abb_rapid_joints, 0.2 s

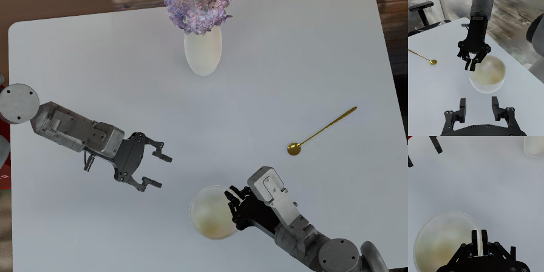R joints -38 11 -12 -131 -8 36 27, 286 -46 65, 59 55 -59, 63 -77 -10, 7. L joints -57 46 77 -77 -41 -15 -80, 334 86 136, -39 -79 -48, -88 46 -4, 40. Camera 165 22 1010, 24 -3 -97, -11 -99 0
T_ROB_R: MoveAbsJ [-38.4,11.4,-11.9,-130.8,-8.0,36.5,27.1], vmax, fine, tool0;
T_ROB_R: g_MoveTo 6.5;
T_ROB_L: MoveAbsJ [-57.1,46.3,77.0,-77.3,-41.1,-15.3,-79.5], vmax, fine, tool0;
T_ROB_L: g_MoveTo 40.4;

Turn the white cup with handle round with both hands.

T_ROB_R: MoveAbsJ [-38.4,11.4,-11.9,-130.6,-8.1,36.9,27.0], vmax, fine, tool0;
T_ROB_R: g_MoveTo 0.0;
T_ROB_L: MoveAbsJ [-77.4,38.1,107.6,-74.6,-49.4,-27.4,-79.6], vmax, fine, tool0;
T_ROB_L: g_MoveTo 34.4;
